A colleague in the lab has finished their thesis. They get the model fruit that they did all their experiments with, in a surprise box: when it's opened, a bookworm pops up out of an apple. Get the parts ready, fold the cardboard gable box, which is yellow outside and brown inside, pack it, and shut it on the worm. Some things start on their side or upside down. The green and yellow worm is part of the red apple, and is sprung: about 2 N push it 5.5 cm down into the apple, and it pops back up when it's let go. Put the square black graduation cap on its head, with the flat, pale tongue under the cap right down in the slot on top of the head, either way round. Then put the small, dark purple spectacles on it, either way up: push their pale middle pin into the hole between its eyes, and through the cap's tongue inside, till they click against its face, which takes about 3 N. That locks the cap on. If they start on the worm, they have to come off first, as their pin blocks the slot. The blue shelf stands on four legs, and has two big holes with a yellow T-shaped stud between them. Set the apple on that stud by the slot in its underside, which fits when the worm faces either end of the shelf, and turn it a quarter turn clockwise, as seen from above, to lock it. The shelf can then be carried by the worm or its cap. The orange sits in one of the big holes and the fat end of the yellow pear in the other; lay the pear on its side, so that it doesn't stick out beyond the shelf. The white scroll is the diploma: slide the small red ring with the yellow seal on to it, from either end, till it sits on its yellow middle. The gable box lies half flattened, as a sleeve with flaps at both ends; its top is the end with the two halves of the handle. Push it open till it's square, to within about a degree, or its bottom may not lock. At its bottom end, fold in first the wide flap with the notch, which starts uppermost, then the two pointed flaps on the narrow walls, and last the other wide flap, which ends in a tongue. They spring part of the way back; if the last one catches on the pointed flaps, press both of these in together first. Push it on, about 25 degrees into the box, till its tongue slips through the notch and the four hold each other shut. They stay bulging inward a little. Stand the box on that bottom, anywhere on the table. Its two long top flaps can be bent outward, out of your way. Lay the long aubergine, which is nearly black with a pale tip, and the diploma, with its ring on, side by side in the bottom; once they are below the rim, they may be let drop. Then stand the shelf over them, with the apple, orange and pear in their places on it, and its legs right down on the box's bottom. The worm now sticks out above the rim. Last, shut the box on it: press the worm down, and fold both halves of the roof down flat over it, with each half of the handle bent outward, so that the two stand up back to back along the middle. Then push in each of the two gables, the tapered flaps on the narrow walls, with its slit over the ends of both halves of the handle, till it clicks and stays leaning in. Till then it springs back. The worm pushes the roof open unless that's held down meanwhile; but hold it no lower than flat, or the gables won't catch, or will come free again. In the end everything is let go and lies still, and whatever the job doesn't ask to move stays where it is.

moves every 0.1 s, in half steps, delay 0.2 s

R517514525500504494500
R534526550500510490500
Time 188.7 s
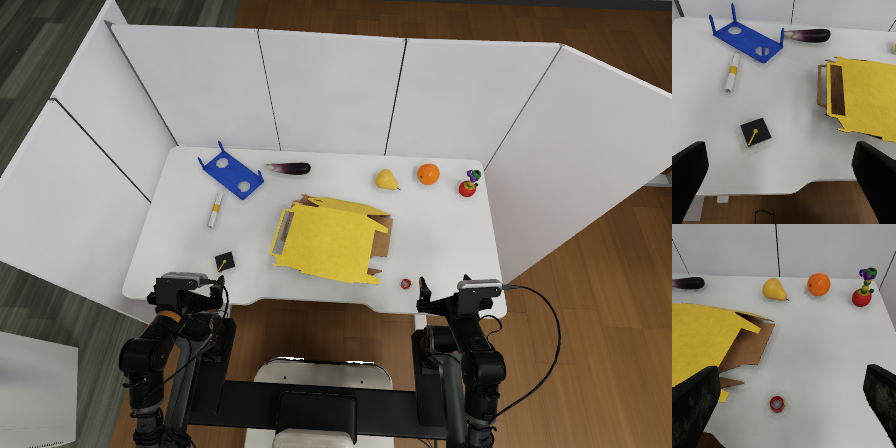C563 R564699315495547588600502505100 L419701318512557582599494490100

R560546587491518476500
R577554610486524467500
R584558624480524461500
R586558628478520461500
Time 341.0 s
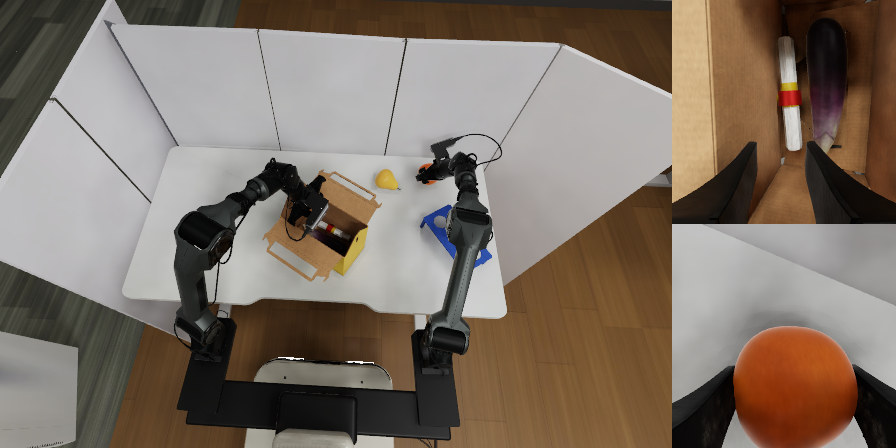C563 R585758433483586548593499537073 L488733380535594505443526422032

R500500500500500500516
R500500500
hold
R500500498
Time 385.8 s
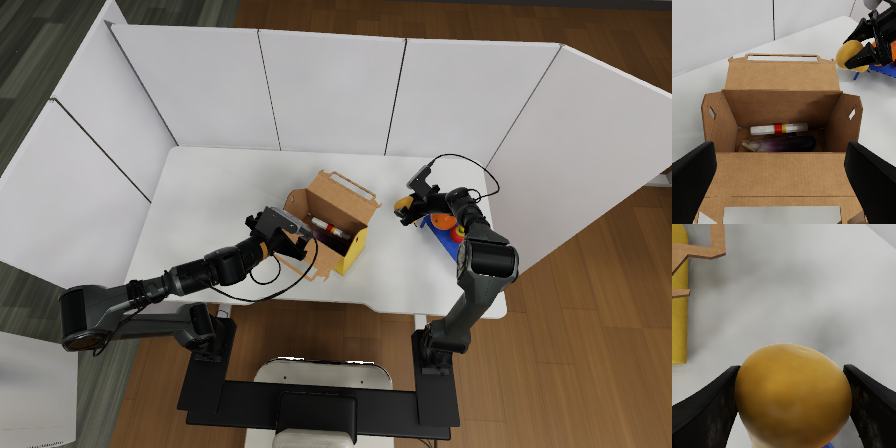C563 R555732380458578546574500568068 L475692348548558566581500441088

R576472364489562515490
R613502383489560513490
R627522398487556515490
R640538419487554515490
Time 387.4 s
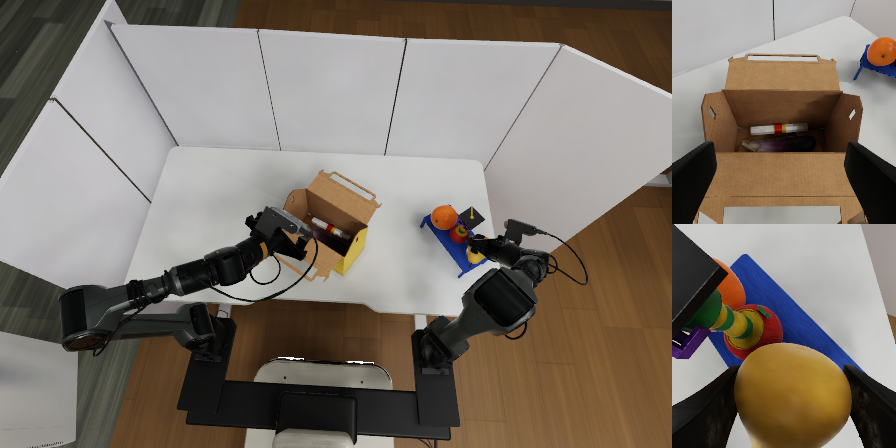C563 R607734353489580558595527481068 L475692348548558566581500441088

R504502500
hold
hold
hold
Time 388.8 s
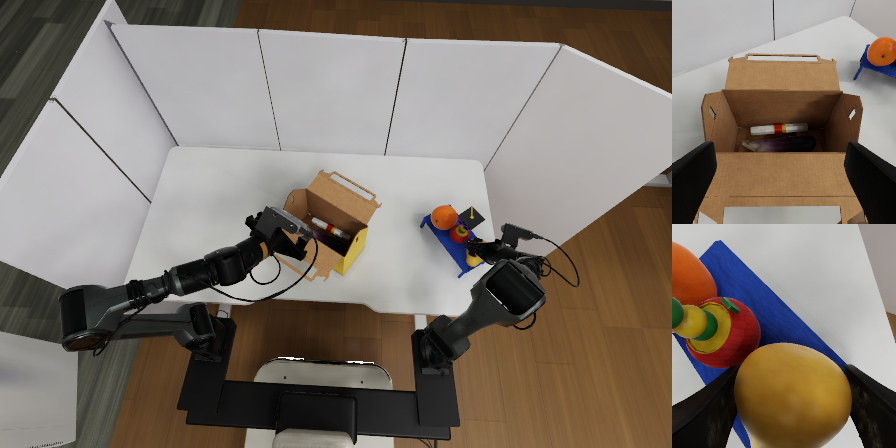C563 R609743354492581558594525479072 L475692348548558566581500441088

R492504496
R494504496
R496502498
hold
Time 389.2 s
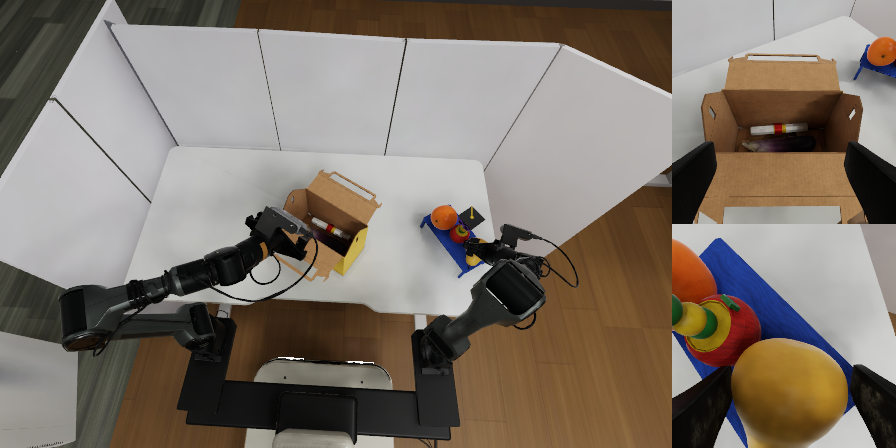C563 R608743353491581558594525479081 L475692348548558566581500441088

hold
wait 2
R500474496
R500450492
R495412480502498498500
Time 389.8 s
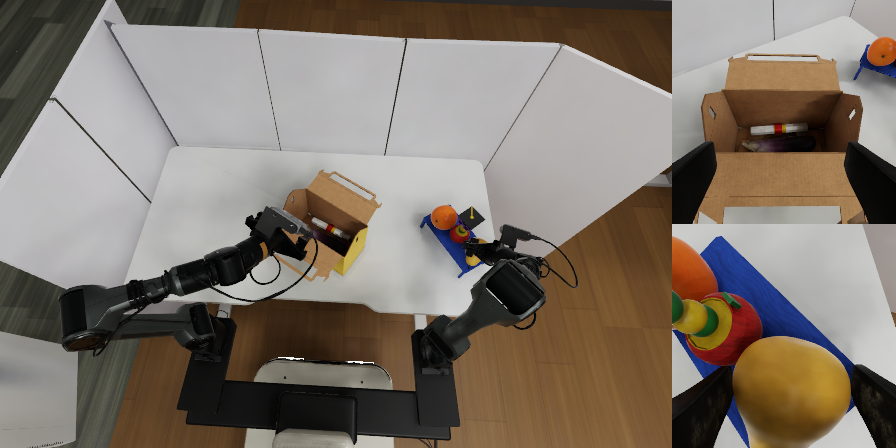C563 R608743353491581558594526479081 L475692348548558566581500441088

R493386472502496496500
R466382454513474485500
R437390441523454475500
R443398489532438466500
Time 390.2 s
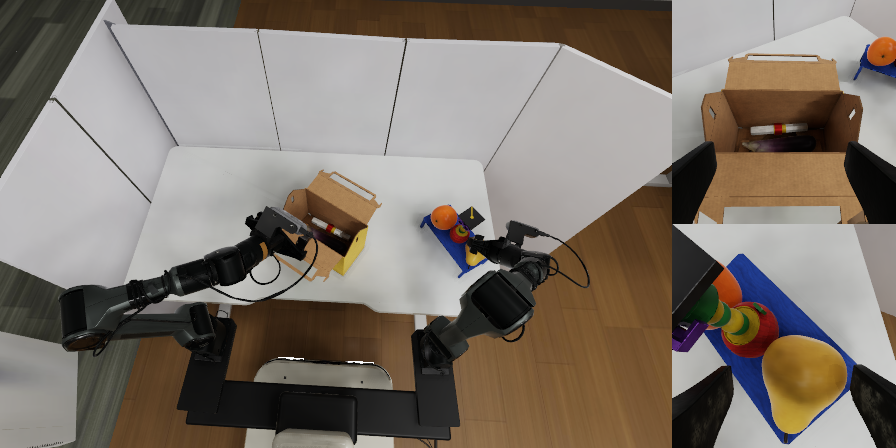C563 R607728350491580560595525482081 L475692348548558566581500441088

R458402542536432464500
R485418571533442470500
R502432574529454475500
R502462548517474487500
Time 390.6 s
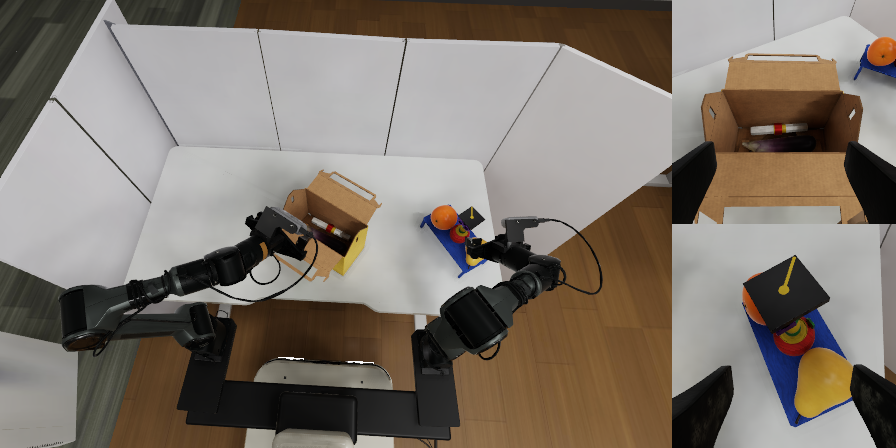C563 R600713351482570569598506518081 L475692348548558566581500441088

R501480524508486494500
R498490508504494498500
R498492504
R498494502
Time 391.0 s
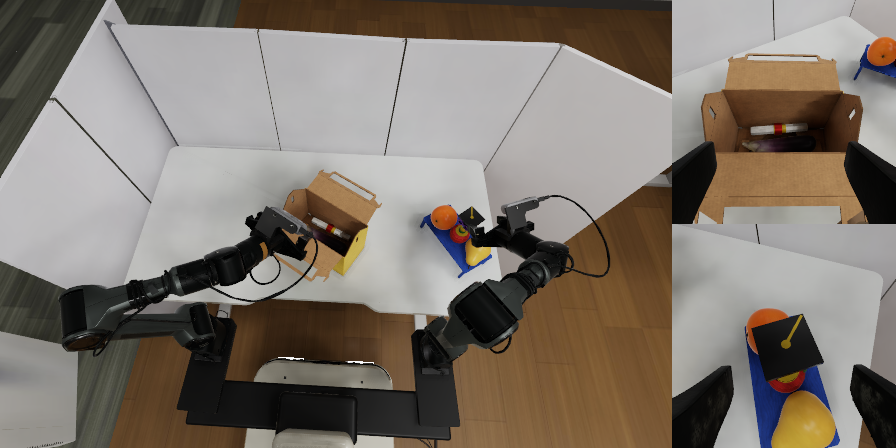C563 R601709357479567571596499529081 L475692348548558566581500441088

R498494502
R500494502
R500494502
hold
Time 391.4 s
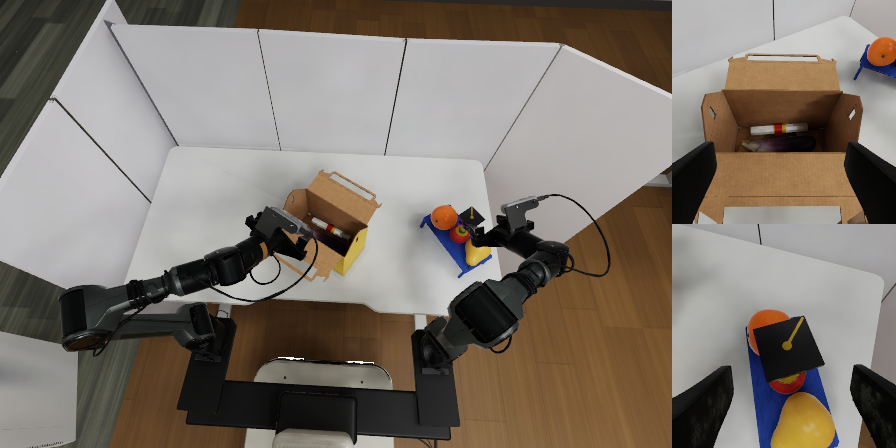C563 R600709357478567571595499530081 L475692348548558566581500441088

hold
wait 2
R493520520500486500500
R488542539500472500500
R484548545500470500500
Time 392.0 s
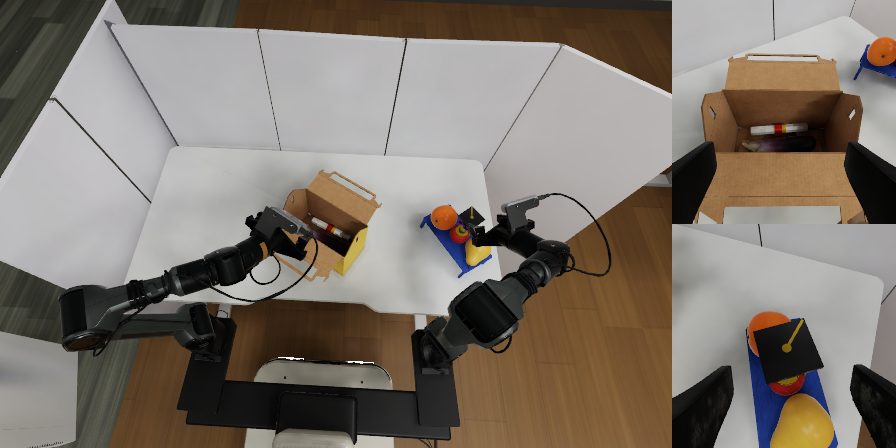C563 R600709358477567571595499532081 L475692348548558566581500441088

R484542539500474498500
R484532533500482498500
R487528531500486496500
R495518520502492496500
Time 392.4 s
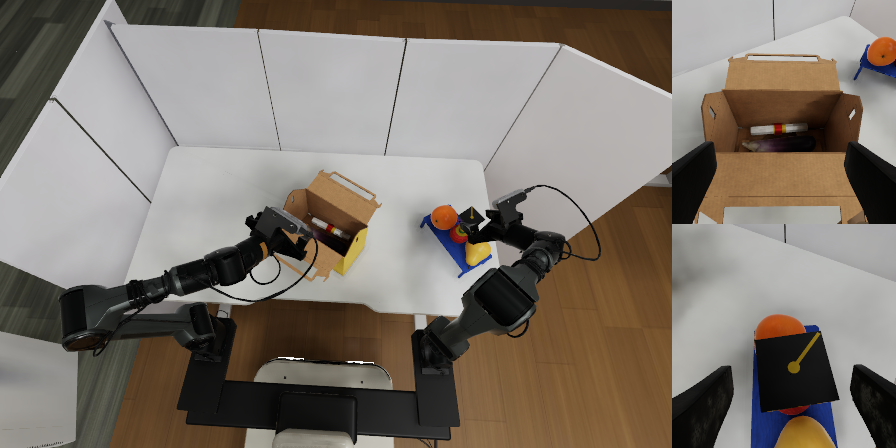C563 R597716364464566566588501547081 L475692348548558566581500441088

R503510512
R506504504
R506502502
R506504502
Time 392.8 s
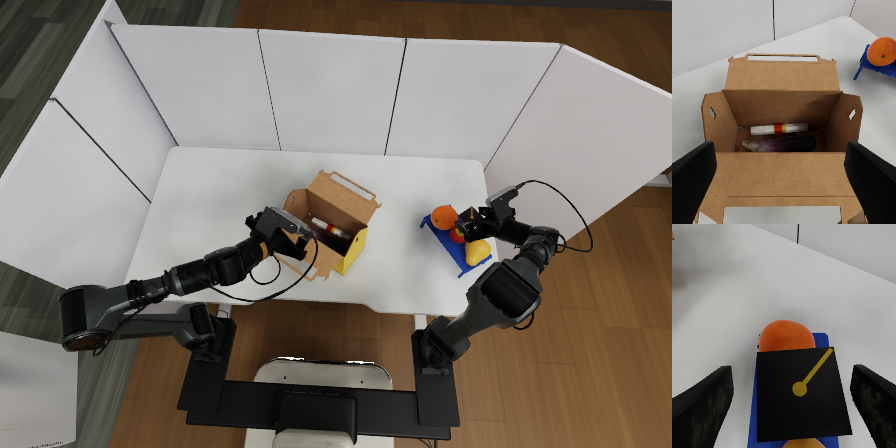C563 R595718367462566564586500551081 L475692348548558566581500441088

R506504502
R506502502
hold
hold
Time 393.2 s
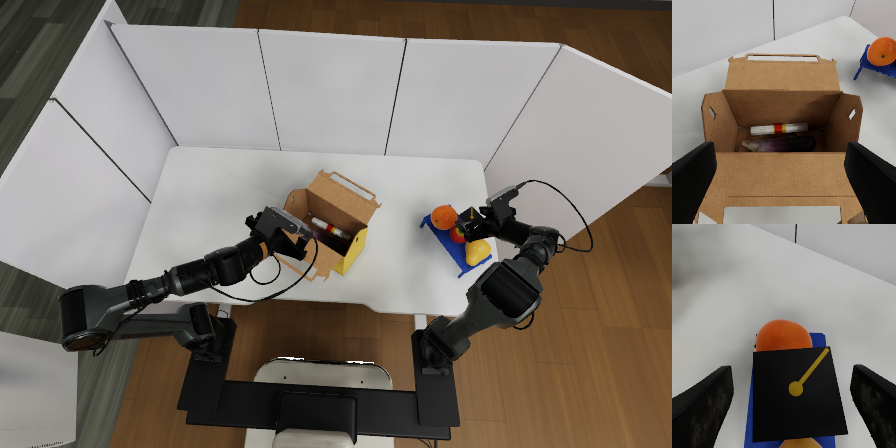C563 R596719367463566565586499550081 L475692348548558566581500441088

hold
hold
R500502500498500500462
R500502500498500500462
R500500500498500500476
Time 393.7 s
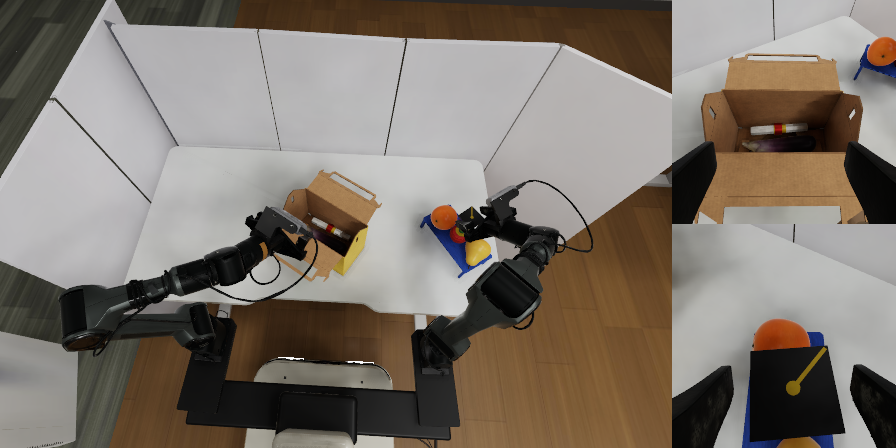C563 R596719367463566565586499550068 L475692348548558566581500441089

R500500498500500500489
R500500498500500500489
R500500498500500500489
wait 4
R498484500
R498470500
R486452507500506500490
R471438511502510500490
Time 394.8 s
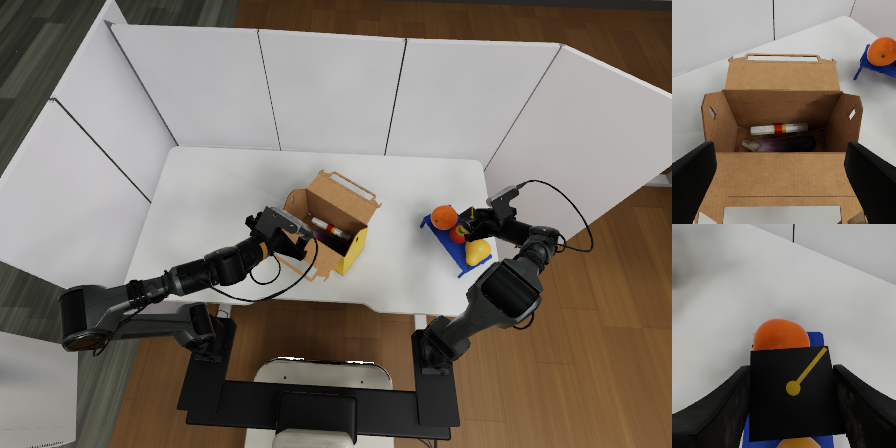C563 R597718367464567565587499549054 L475692348548558566581500441089

R457426520504516500490
R453422526504522500490
R453422526504526498490
R455420522506528498490
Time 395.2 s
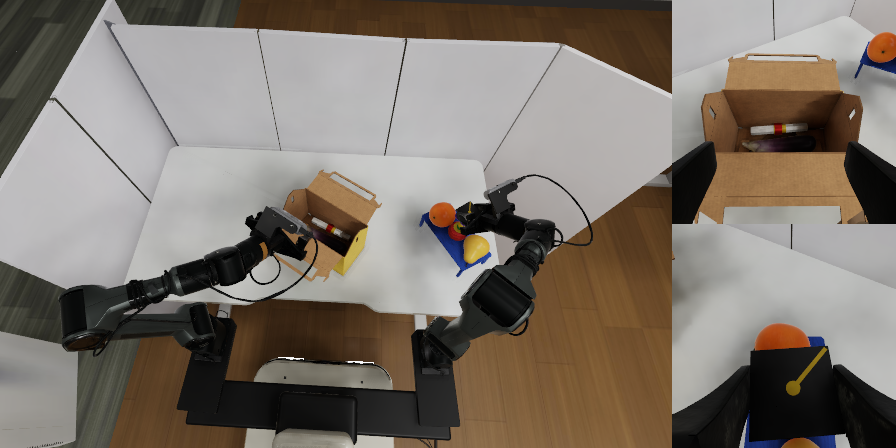C563 R591710369467568566590501543054 L475692348548558566581500441089

R447410517506518498490
R441398513508508498490
R430388505508500498490
R422384500508494498490
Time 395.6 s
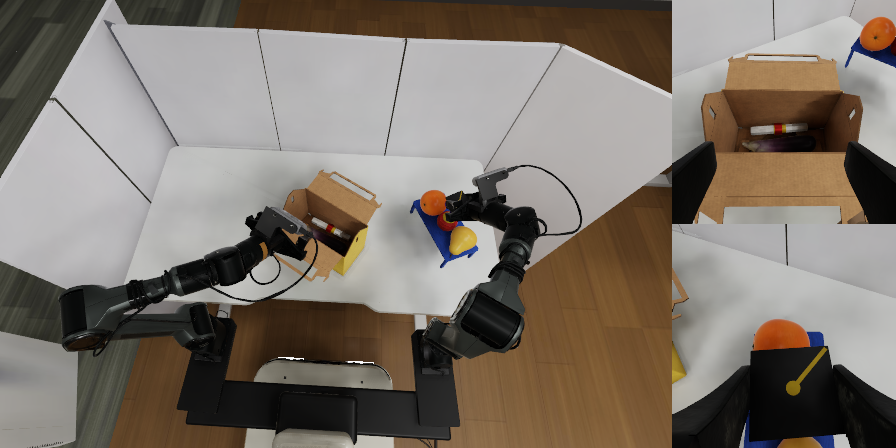C563 R581699372473568568594501535054 L475692348548558566581500441089

R410390496506490500490
R404398495504490500490
R400412495504484500490
R400422497506478500490
